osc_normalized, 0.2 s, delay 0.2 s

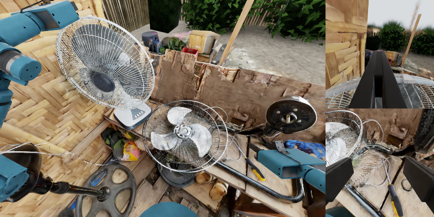R 512 -362 224, 76 13 -64, 17 -99 -1, 69. L 759 399 686, 99 -8 8, -8 -100 5, 0. Camera 270 4 727, 64 14 -76, 13 -99 -7

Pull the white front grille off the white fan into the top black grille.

[0.000, 0.000, 0.000, 0.000, 0.000, 0.000, -0.89, 0.001, -0.002, -0.003, 0.000, 0.000, 0.000, 1.00]
